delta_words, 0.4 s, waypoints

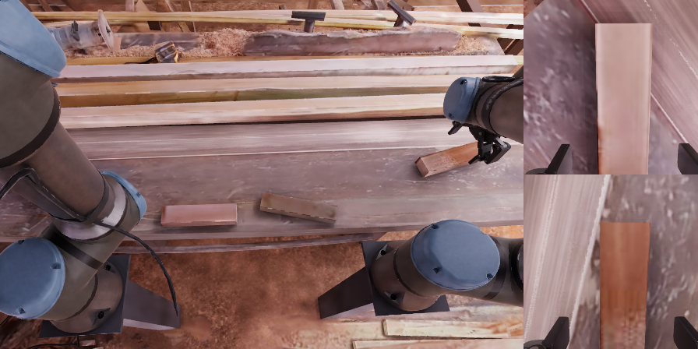R 529 690 439, 1 100 0, 31 0 -95, 87. L -566 691 371, -1 100 0, 55 0 84, 88. Camera 757, 2 89 46, 100 -3 0

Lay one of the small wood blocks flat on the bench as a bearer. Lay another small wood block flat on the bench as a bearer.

R right 1 down 4 near 3 tipnear 1 cw 1 close 1 L right 0 tipaway 0
